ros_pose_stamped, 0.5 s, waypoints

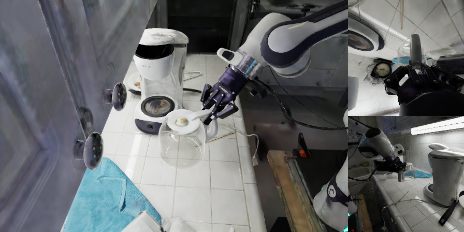R 443 -135 181, 57 35 -75, -53 85 -1, 29. Camera 516 431 681, 3 -75 -66, -100 -3 0
pose: {position: {x: 0.4432, y: -0.1351, z: 0.1814}, orientation: {x: -0.260, y: 0.898, z: 0.093, w: 0.342}}
gripper: {position: 0.0290}

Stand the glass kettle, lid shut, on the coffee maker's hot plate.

pose: {position: {x: 0.4415, y: -0.1383, z: 0.1797}, orientation: {x: -0.057, y: 0.930, z: 0.018, w: 0.363}}
gripper: {position: 0.0003}
